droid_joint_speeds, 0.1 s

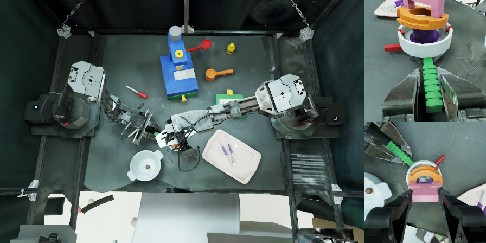R joints 13 33 -27 -1 83 -100, -113 32 108, 1 -1 -100, 41 -91 1, 37. L joints -4 32 64 17 -81 2, -93 93 16, -36 -90 -25, -93 38 0, 16. Camera -300 20 983, 27 -1 -96, 1 -100 1

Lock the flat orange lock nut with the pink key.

[0.01, -0.01, 0.06, 0.00, -0.04, 0.01, 1.00, 0.00, 0.00, 0.00, 0.00, 0.00, 0.00, 1.00]
